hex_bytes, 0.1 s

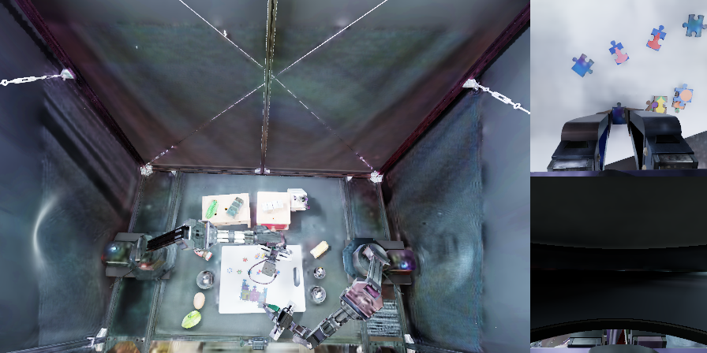R 43 1232 16, -77 35 54, -58 1 -82, 0. L 79 1232 210, -6 99 -16, -94 0 33, 10. Camera 1252, 3 90 44, 100 -4 0

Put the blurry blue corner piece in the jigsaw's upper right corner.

7FE7FF806800800800FFF84E7EA7BC8317F07F3E8F
